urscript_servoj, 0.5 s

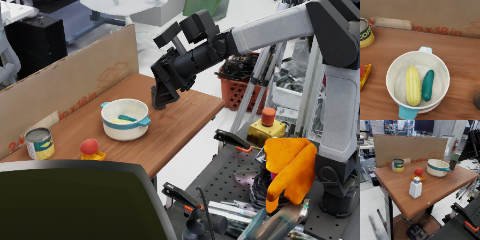R joints -6 97 67 -9 -15 -11, 459 -8 127, 78 19 -60, 23 -97 -1, 68. Camera -110 744 687, 47 -68 -56, -82 -57 0
servoj([-0.0964, 1.6887, 1.1762, -0.1491, -0.2631, -0.1948])
rq_move(19)

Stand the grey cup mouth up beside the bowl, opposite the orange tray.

servoj([-0.0261, 1.6540, 1.2360, -0.3081, -0.0887, -0.0730])
rq_move(20)
